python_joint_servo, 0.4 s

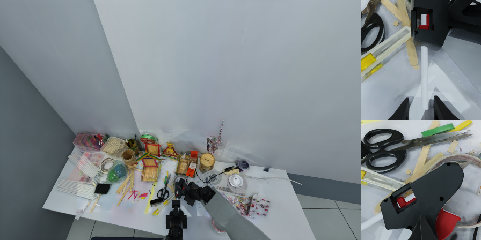R joints -6 -9 39 63 10 -16 27, 464 75 46, 30 59 -75, 89 -45 0, 0. L joints -20 6 -22 -78 16 10 -22, 374 108 22, 70 3 -71, 4 -100 -1, 24. Torso joints -426. Base. Camera 157 60 1002, 67 4 -74, 3 -100 -2
right.servo_j([-0.111, -0.164, 0.687, 1.104, 0.183, -0.281, 0.478])
right.gripper.move(0.000)
left.servo_j([-0.342, 0.110, -0.379, -1.361, 0.282, 0.169, -0.387])
left.gripper.move(0.024)
torso.move(-0.426)
base.move(0.000, 0.000, 0.000)

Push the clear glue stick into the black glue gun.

right.servo_j([-0.112, -0.166, 0.689, 1.108, 0.185, -0.311, 0.484])
left.servo_j([-0.332, 0.110, -0.379, -1.340, 0.281, 0.155, -0.376])
left.gripper.move(0.001)
